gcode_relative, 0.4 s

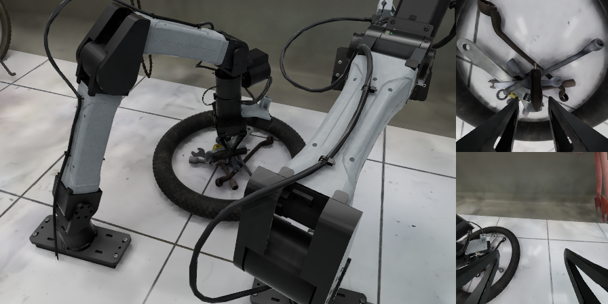R 274 -271 322, 84 2 -54, 2 -100 0, 98. L 317 5 76, 1 -1 -100, -90 -44 -1, 46. Camera -339 -181 641, 72 21 -66, 28 -96 0

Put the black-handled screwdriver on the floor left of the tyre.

T2 G91 G1 X-0.4 Y0.1 Z-9.2 A-0.1 B-0.4 C-0.1 S45.9
